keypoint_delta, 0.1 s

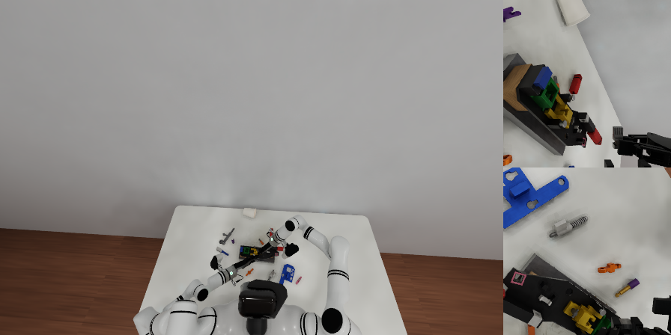R 48 1166 387, -46 88 -10, -73 -44 -52, 14. L 11 1153 348, 77 44 45, 40 -90 18, 33. Camera 1338, 0 75 66, 100 0 0

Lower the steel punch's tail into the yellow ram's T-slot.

R500500500490493492511506507 L496500520499503500502495502
